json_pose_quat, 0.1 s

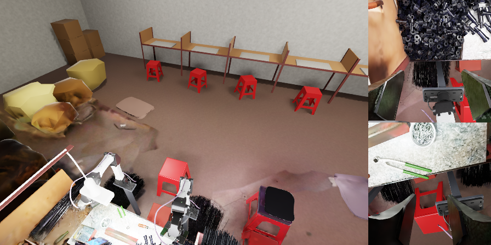R 265 -252 240, 30 -6 -95, -26 -96 -3, 47. L 278 351 310, 51 1 -86, -3 -100 -3, 87. Camera 534 513 1500, -69 -28 -67, -38 93 0
{"right": {"position": [0.265, -0.252, 0.240], "rotation": [0.008, 0.979, -0.132, 0.157], "gripper": 0.047}, "left": {"position": [0.278, 0.351, 0.310], "rotation": [0.009, -0.965, 0.017, -0.262], "gripper": 0.087}}

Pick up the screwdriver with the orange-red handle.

{"right": {"position": [0.265, -0.217, 0.220], "rotation": [0.017, 0.962, -0.235, 0.140], "gripper": 0.046}}
